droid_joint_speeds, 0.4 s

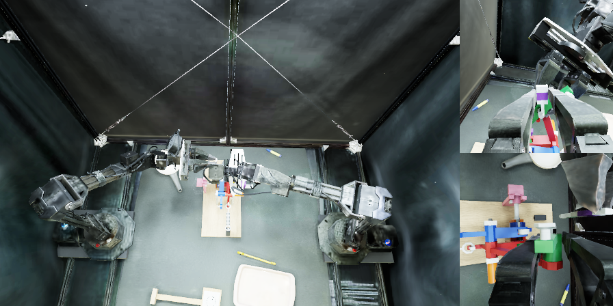R joints -17 6 -3 -16 50 -16, 195 15 250, 38 50 -78, 90 -1 43, 20. L joints 45 -6 37 62 -53 -62, 205 52 300, 1 -100 1, -97 0 23, 13. Camera -218 11 1249, 43 -1 -90, 2 -100 2

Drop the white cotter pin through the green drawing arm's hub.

[0.00, 0.00, 0.00, 0.00, 0.00, 0.00, 1.00, -0.01, 0.02, -0.01, -0.01, 0.02, 0.00, 1.00]
